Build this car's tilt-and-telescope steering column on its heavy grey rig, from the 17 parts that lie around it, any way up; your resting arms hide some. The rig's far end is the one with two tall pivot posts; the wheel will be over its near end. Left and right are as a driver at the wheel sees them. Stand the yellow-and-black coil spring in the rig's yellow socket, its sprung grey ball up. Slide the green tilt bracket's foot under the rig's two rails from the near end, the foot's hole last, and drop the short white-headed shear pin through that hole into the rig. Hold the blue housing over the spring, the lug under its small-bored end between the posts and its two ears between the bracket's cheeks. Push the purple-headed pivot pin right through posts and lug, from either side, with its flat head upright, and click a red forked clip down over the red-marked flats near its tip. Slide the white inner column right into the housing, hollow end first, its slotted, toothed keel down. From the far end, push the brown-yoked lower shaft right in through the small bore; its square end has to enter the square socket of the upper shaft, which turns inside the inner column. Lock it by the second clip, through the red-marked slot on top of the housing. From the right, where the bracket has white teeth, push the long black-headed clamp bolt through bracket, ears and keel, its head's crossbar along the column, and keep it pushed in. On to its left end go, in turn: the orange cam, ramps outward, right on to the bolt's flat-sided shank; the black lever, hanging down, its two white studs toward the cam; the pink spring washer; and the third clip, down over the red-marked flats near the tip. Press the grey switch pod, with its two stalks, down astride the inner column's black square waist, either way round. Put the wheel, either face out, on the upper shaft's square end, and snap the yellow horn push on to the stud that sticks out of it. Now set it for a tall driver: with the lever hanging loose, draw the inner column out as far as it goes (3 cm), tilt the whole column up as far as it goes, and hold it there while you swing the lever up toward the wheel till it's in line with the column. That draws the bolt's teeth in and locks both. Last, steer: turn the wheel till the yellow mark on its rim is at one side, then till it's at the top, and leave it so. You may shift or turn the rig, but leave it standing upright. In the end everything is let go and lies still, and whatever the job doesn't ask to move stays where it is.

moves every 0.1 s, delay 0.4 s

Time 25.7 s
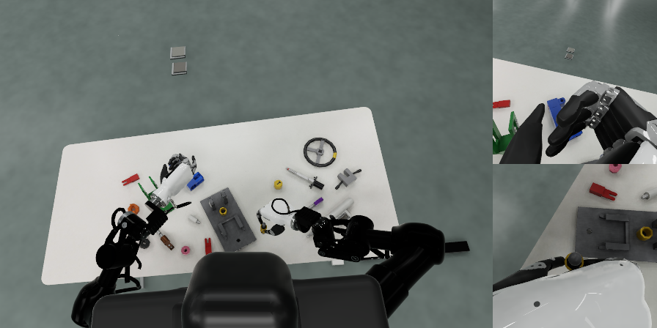C565 R506772316450581470447499585018e595701287 L441743360486556581595484528084e393743252

R449508521500501501490e451513518
R455505515501501501490e456509513
R464503508501501500490e465506508
R478502504e478504504
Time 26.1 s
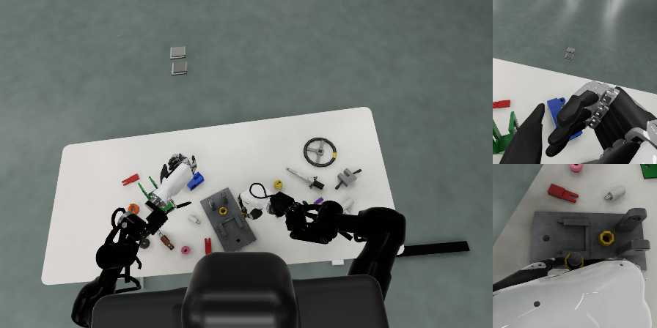C565 R490777329448581473452498587018e581708297 L441743360486556581595484528084e393743252

R491501501e491502501
hold
hold
hold
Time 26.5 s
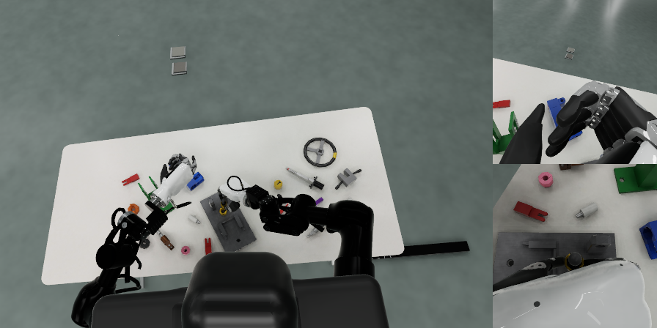C565 R473779335448581474453497588018e565711302 L441743360486556581595484528084e393743252

hold
R500503499
R500505499
R500505498
R501505498
R501506499
R501508499
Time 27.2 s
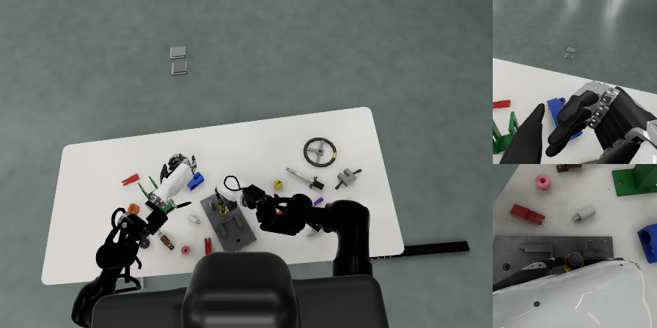C565 R472780335447581475453497588018e563712302 L441743360486556581595484528084e393743252

R500508499
R500507499
R500506499
R501505499e497497502
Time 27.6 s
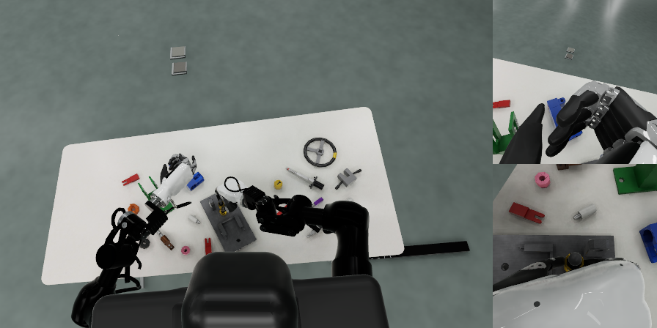C565 R472781335447581475453497588018e563713302 L441743360486556581595484528084e393743252

R501503499e497496502
R500501500
R500502500
R500503500
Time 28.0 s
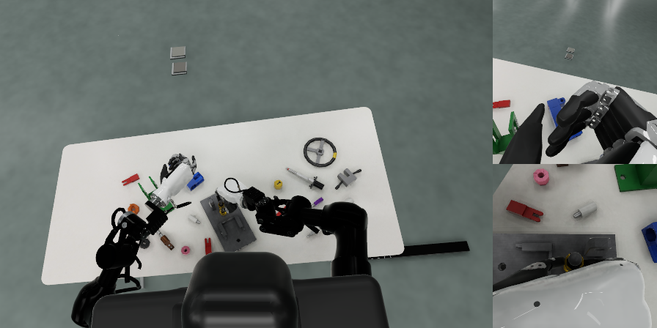C565 R472784335447581474453498588018e562714302 L441743360486556581595484528084e393743252

R500503499
R500503499
R500500500
hold
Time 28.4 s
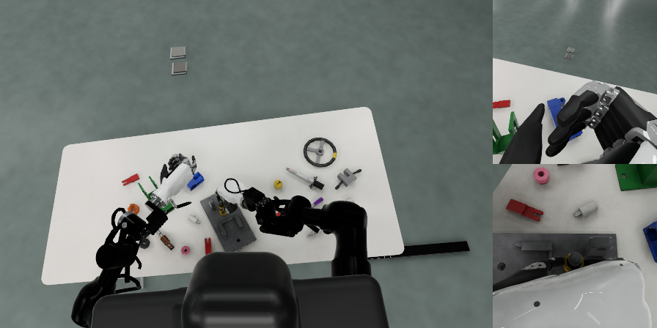C565 R472784335447581475453497588018e562713302 L441743360486556581595484528084e393743252

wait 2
R500499500
R500497500
R501498500
R502499500501500499490
hold
R501501500
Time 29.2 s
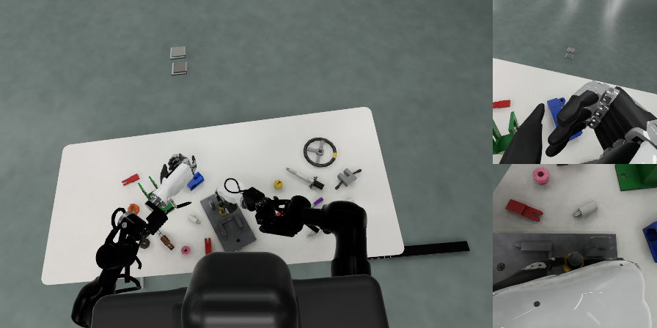C565 R472784335448581474453497588018e562713302 L441743360486556581595484528084e393743252

R501502501
R501502501
R500502500
R500503499
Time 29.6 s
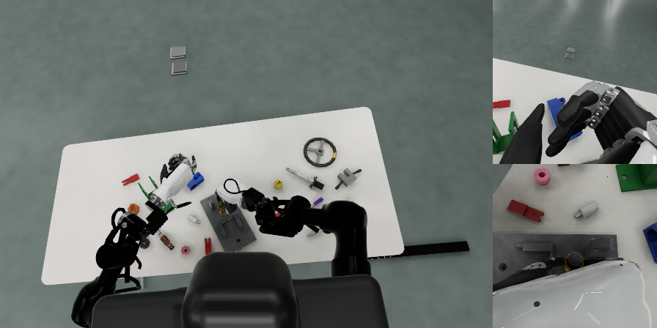C565 R472783334448582475453497588018e562713302 L441743360486556581595484528085e393743252

R500503499
R500503499e497496502
R500503499e497496502
hold
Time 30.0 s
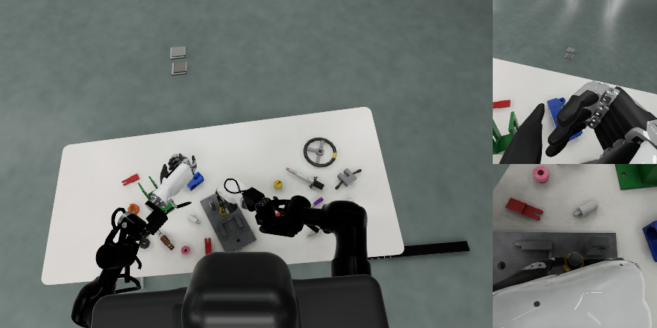C565 R472784335448582475453497588018e562712302 L441743360486556581595484528085e393743252

R500502500
R501502500
R500500500
hold
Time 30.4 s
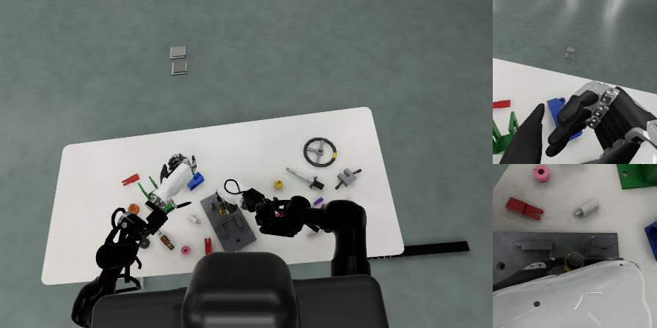C565 R472785335448582475453497588018e561712303 L441743360486556581595484528085e393743252

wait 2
R501500500500495500490
R501501499500491500490
R501501499500489500490
R501501500500489500490
R501501500500490499490
R500500500500500500490
R500500500500500500490
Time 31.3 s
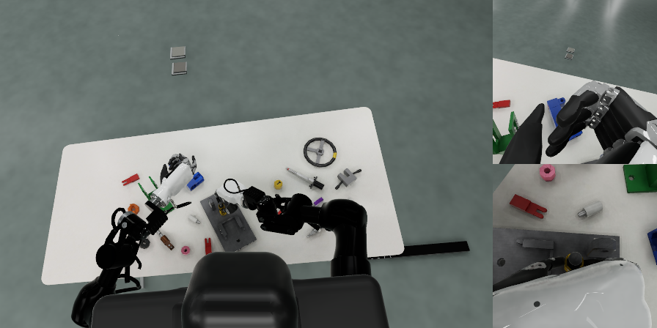C565 R472785334451582470444497583018e561711303 L441743360486556581595484528085e393743252

hold
hold
hold
hold
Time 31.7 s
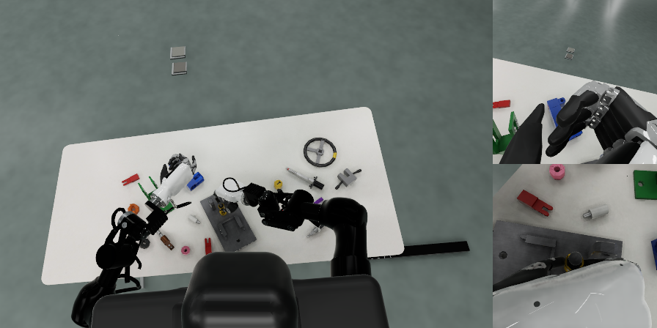C565 R472785334453582466439497579018e561710303 L441743360486556581595484528085e393743252

R501500500500504500490
R501501499500509500490
R501501499500511500490
R501501499499511500490
R500501499499511500490
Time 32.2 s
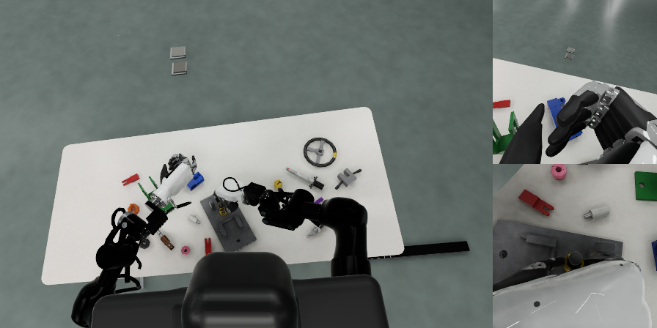C565 R472785334453582467439497579018e561710303 L441743360486556581595484528085e393743252

R500502499500511500490
R501502499500511500490
R501502499499511500490
R500502499499511500490
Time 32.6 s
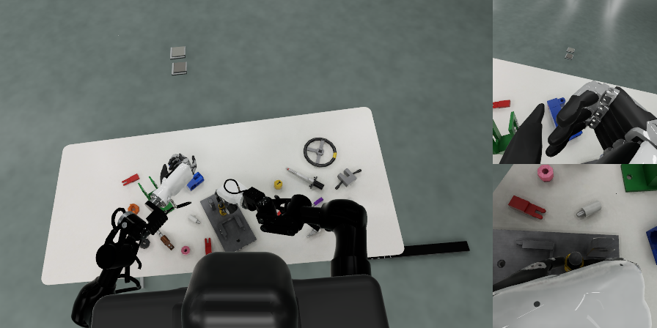C565 R472785335448582475453497588018e561712303 L441743360486556581595484528085e393743252

R500502499499511500490
R500502499499500500490e497493503
R501502499500489500490e502487504
R500500500500500500490
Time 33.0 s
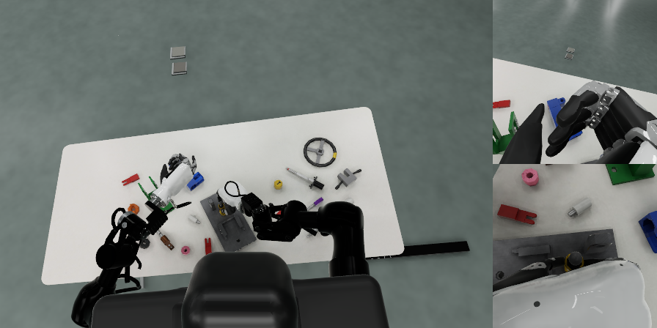C565 R472785335445582484467497594018e560713302 L441743360486556581595484528085e393743252

R500500500500500500490
R499501499500496500490
hold
hold
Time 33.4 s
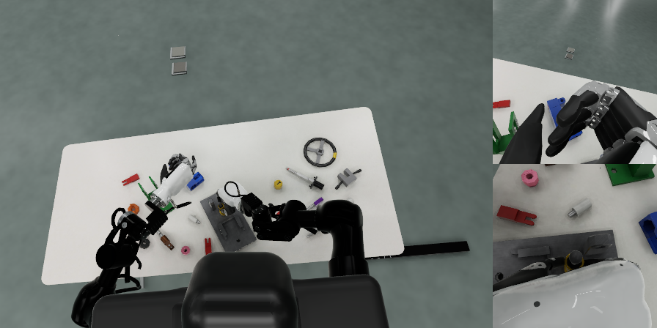C565 R472785335444581483467497594018e559712303 L441743360486556581595484528085e393743252

hold
R501500499500495500490
R501500499500491500490
R501500499500490500490
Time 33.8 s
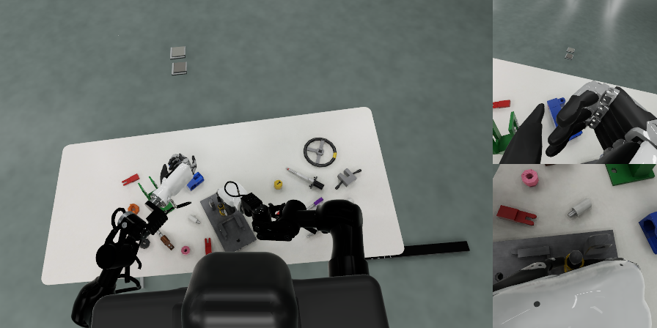C565 R472785334445581481464497593018e559711303 L441743360486556581595484528085e393743252

R501501500500490500490
R501501500500489500490
R501501500500489500490
R501501500500490499490
R501501500500490499490
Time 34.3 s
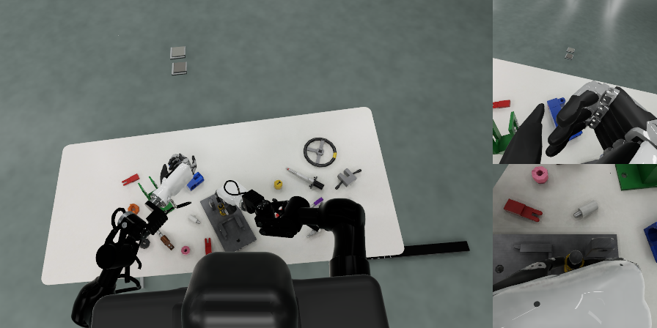C565 R472785334448581474451496587018e560710303 L441743360486556581595484528085e393743252

R501501500500489500490
R501501500500489500490
R501502501500501499490
R501502501500512499490
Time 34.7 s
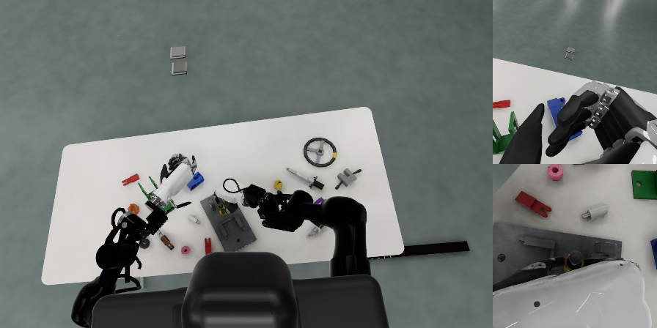C565 R472785334453581466437496578018e560708304 L441743360486556581595484528085e393743252

R501502500500508500490
R501503500
R501503500
R501504500
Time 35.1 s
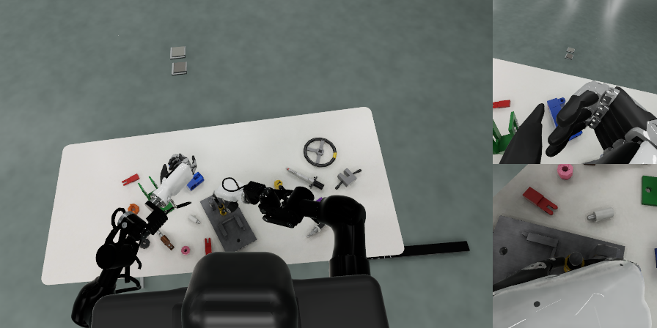C565 R472786334454582466437497578018e559708304 L441743360486556581595484528085e393743252

R501504500
R501504500
R501505500
R501505500
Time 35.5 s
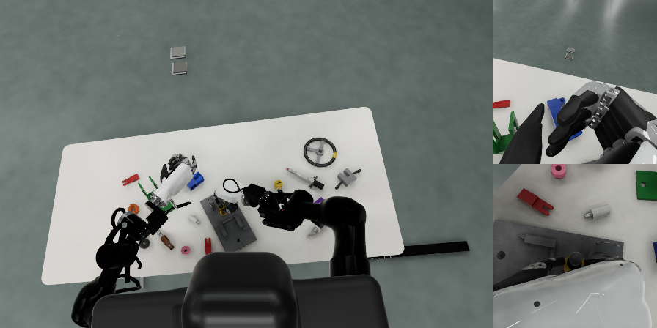C565 R472786334453581466438496578018e560709304 L441743360486556581595484528085e393743252

R501504500
R501504500
R501503500
R501502500
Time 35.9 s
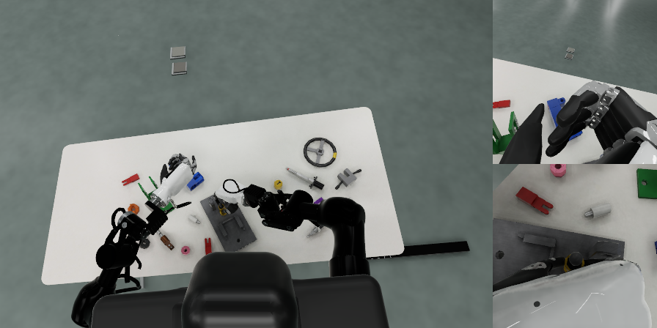C565 R472787334453581466438496578018e559710304 L441743360486556581595484528085e393743252

R501502500
R501502500
hold
hold
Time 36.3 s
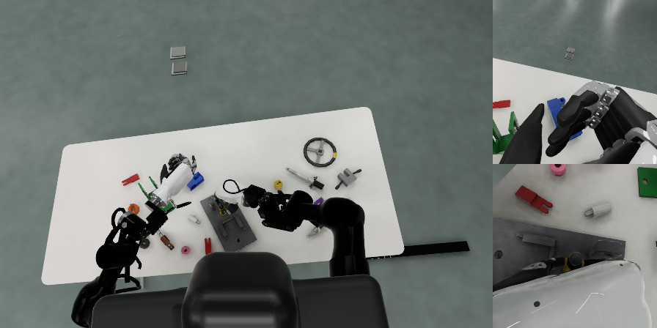C565 R472788334453581466438496579018e559710303 L441743360486556581595484528085e393743252

hold
R501501500500501500529
R501501500500501500529
R500500500500500500518
R499498500500500500505
hold
R499498501
hold
R506487504
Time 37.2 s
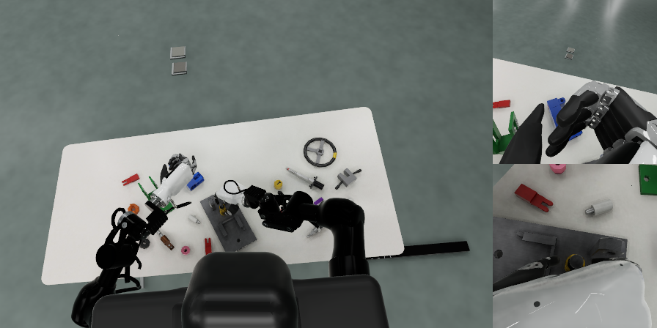C565 R472789334453582467439497579037e560710303 L441743360486556581595484528085e393743252

R513476507
R523469514
R530466516
R536467519
R539469519
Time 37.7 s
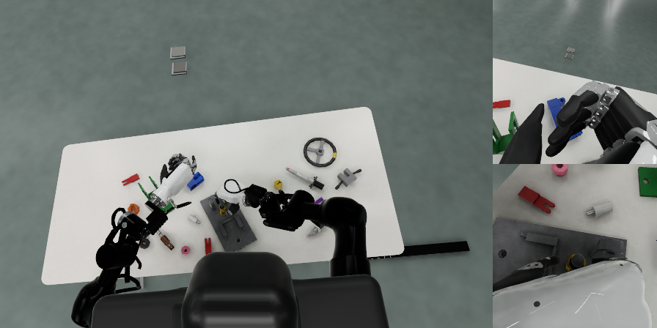C565 R475784335453581466439497579037e563707303 L441743360486556581595484528085e393743252

R540470519
R540469519
R540469519
R540469520
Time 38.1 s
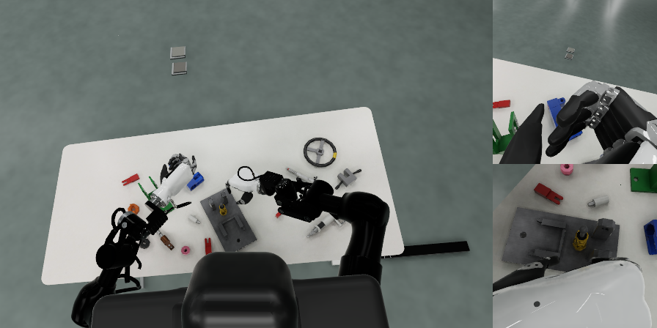C565 R488771341453581466438497579037e574697302 L441743360486556581595484528085e393743252

R539470520
R539471519
R523483512
R508494506
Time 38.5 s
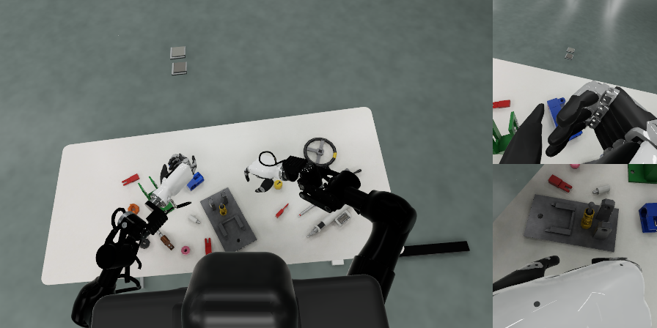C565 R504759347453581466438497578037e583689298 L441743360486556581595484528085e393743252

hold
hold
hold
L499500500e500500500
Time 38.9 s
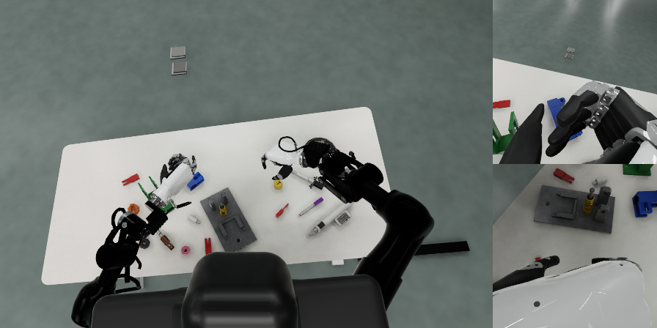C565 R514752352452582467439497579037e588684294 L441743360486556581595484528085e393742252

L497500501501499503500e498498500
L493500503502499506500e496496501
L489497504504499509500e494494501
L485496505505498512500e492493501
L483495506506498514500e491491502
L480492507507497517500e489489502
L478490507508497520500e488487502
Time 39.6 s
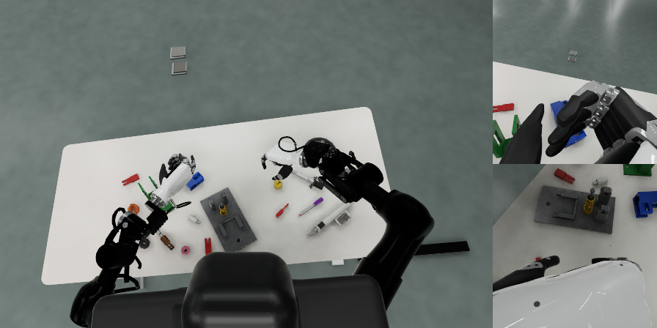C565 R514752352453582467439497579037e588684294 L438743361481552583595490528085e392741253

L477486507510498521500e487485502
L476484507511498523500e486483501
L475482507511498526500e486481501
L476478506512499527500e486480501
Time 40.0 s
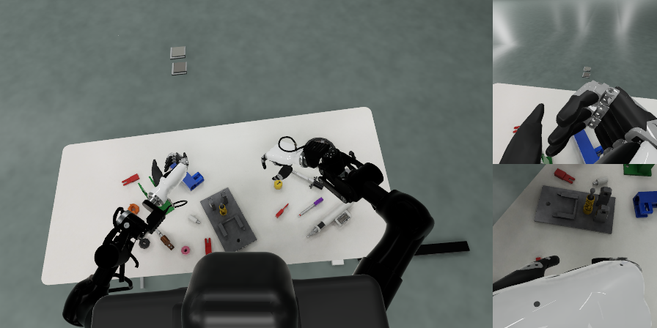C565 R514752352453582467439497579038e588684294 L431740363467537587594511532085e388737253

L478476504512500528500e486478499
L479475502512500530500e486477498
L481474501513501531500e486475498
L484474499513502532500e487474497
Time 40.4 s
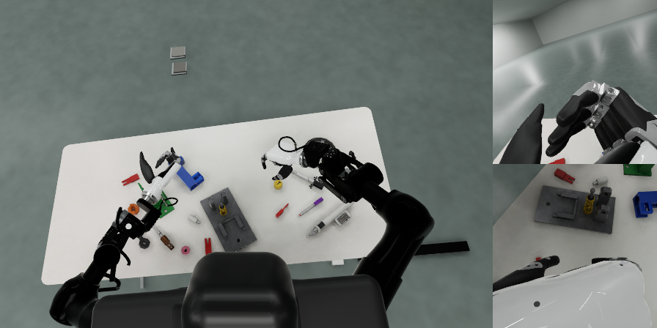C565 R514752352453582467439497579038e588684294 L422733366457507590585538537085e383730254

L486475497512502534500e488474495
L489478496511503534500e489473494
L491481494510504534500e489473493
L491484492509505535500e490472491
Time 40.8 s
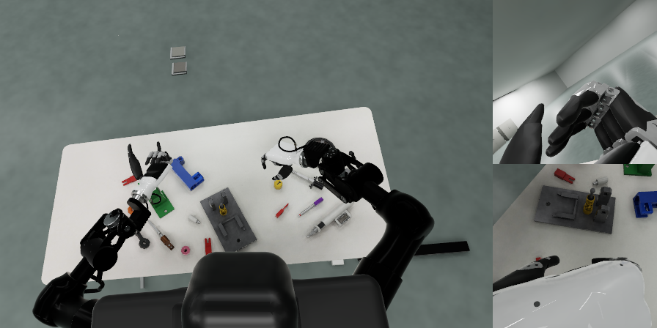C565 R514752352453582467439497579038e588684294 L416724366465471589562564545085e377721253

L491490490508505535500e492472490
L489495489507505535500e493473489
L488499488505505534500e494474488
L486504487503505534500e496474487
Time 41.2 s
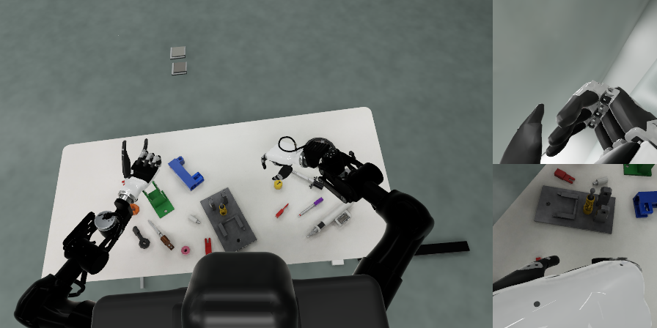C565 R514752352453582467439497579038e588684294 L414717364493446584528580554085e373710250

L483507486501505534500e497475486
L479510485500504533500e498476485
L475514484499503531500e499477484
L473514483498503530500e500479484
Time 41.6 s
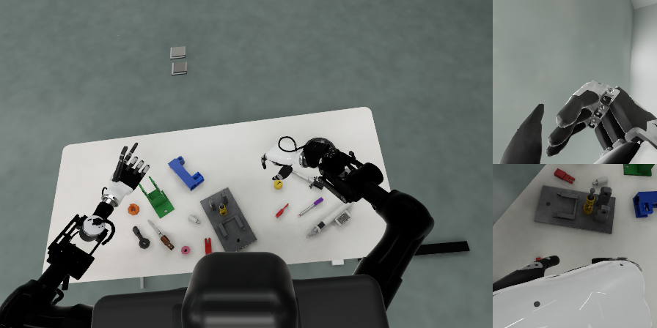C565 R514752352453582467439497579038e588684294 L410719359530445578491580559085e371700246

L470514482497502529500e501480484
L467516480495501527500e502482484
L466513481495501525500e503483484
L464514480495501523500e503485485
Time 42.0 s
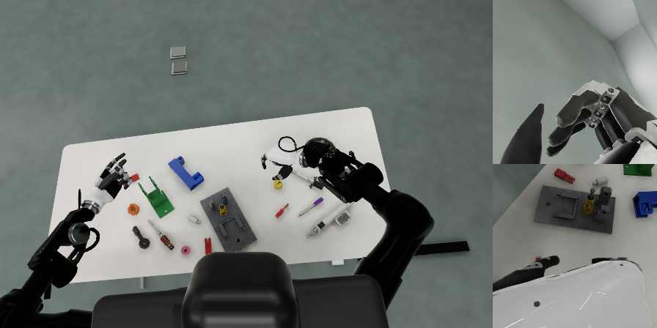C565 R514752352453582467439497579038e588684294 L402725352556467576460569560085e370691240

L465509481495500521500e503487486
L466509481495499519500e503488486
L469509481495499517500e503490488
L472509482495499514500e503491489
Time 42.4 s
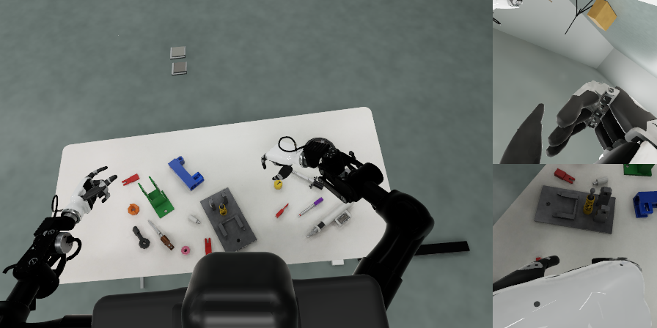C565 R514752352453582467439497579038e588684294 L389733344566496575438554557085e371685234

L475508484495499511500e503493491
L480506486496499509500e502495493
L485503490497499507500e502496494
L491499495499499504500e501498496
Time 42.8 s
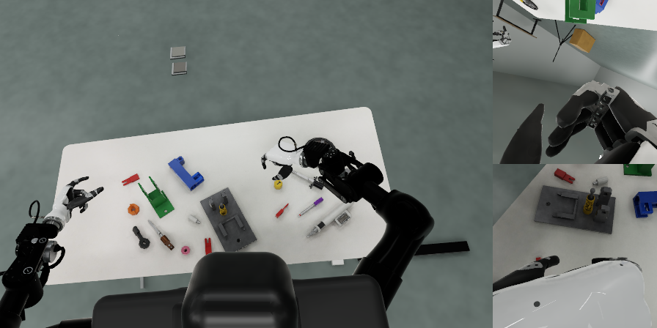C565 R514752352453582467439497579038e588684294 L377737337564518575426540554085e372681229

L496499498e501499498
L499498500
hold
hold
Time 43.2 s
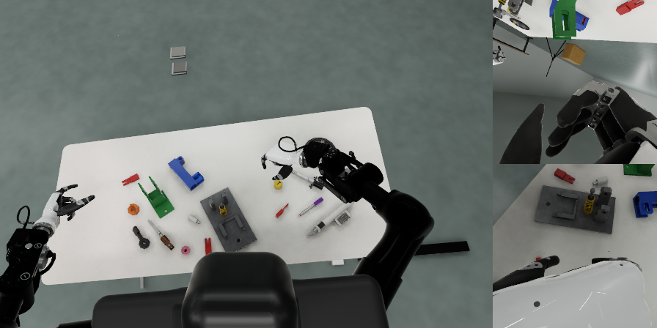C565 R514752352453582467439497579038e588684294 L371740332561527574422535552085e373679227

hold
L499505501499501501500e499502502
L501519503497502504500e497507509
L506537507496504508500e494514519
L513552511495506511500e493521527
L521561512495509513500e494527533
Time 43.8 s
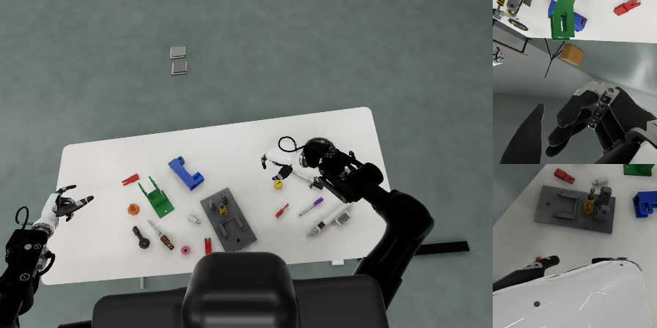C565 R514752352453582467439497579038e588684294 L370740332561528574421534552085e372680228

L531565512496513515500e496532536
L540563513498515515500e500535537
L549557512500517513500e504535536
L554548510502518510500e507533532
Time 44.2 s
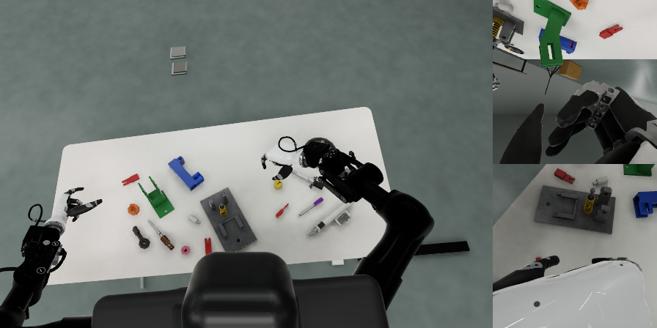C565 R514752352453582467439497579038e588684294 L373759335560544567420523556085e371687237

L552537508504517508500e508529527
L544527504503513505500e508523520
L530516502502508502500e506515512
L513508500501503501500e503507505
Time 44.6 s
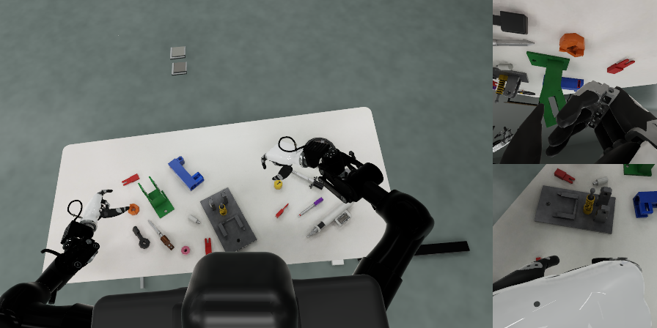C565 R514752352453582467439497579038e588684294 L389781340562557553432506573085e371699250

L503503499
hold
hold
hold
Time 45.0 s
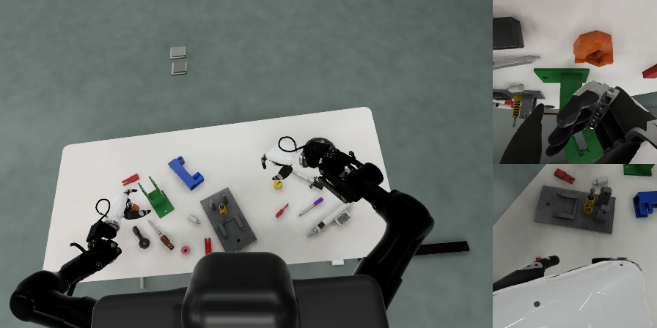C565 R514752352453582467439497579038e588684294 L401789341566559548442499581085e374706256

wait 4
L505504503500500500477
L509507506500500500477
L512508507500501500491
L507505505
L507504505
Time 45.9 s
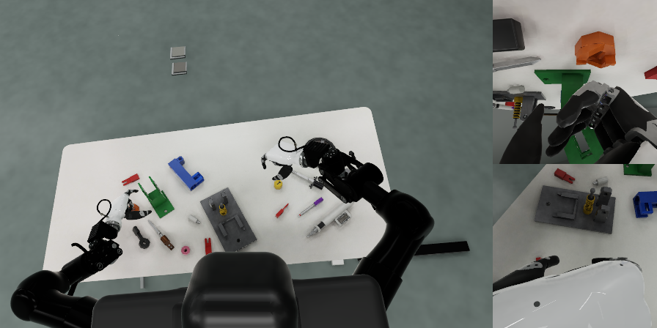C565 R514752352453582467439497579038e588684294 L402789341565559548442499581076e374707257

L508506507
L509506507e504513501
L508505506e503513499
L504509498498499499477
